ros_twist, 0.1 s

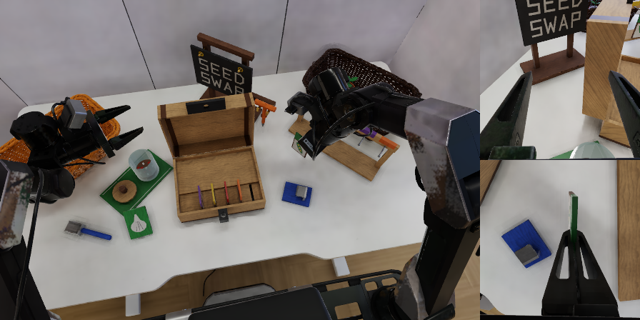R 385 -224 126, 29 18 -94, 55 -83 2, 4. L 483 180 190, 39 -92 -6, -92 -39 0, 70. Camera 45 7 757, 46 -9 -89, -18 -98 0

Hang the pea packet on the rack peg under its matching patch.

right_twist: {linear: {x: 0.032, y: -0.060, z: -0.020}, angular: {x: -0.01, y: 0.05, z: 0.03}}
right_gripper: {position: 0.000}
left_twist: {linear: {x: 0.000, y: 0.000, z: 0.000}, angular: {x: 0.00, y: 0.00, z: 0.00}}
left_gripper: {position: 0.071}
